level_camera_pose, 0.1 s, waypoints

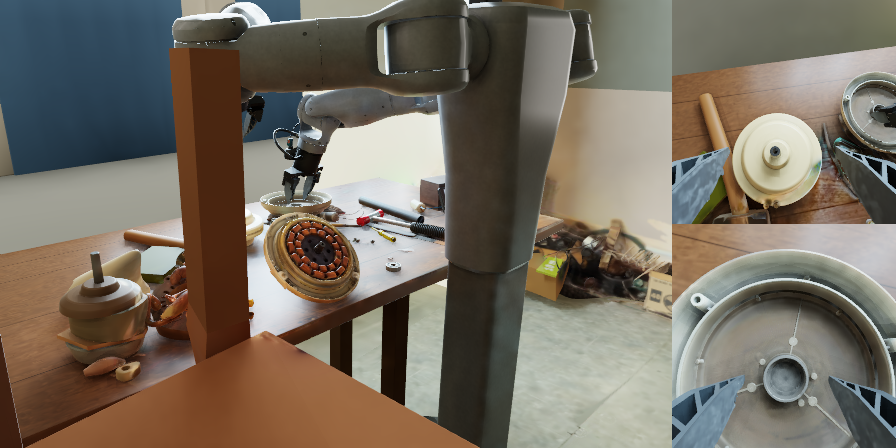R -108 365 1387, -26 95 18, 57 0 82, 63. L -242 165 1162, -29 84 46, 85 0 53, 83. Camera 418, 0 30 95, 100 0 0
R473591597474595518557500582063 L439541540471584546585500553083

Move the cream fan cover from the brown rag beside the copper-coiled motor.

R473595596474595518557500582062
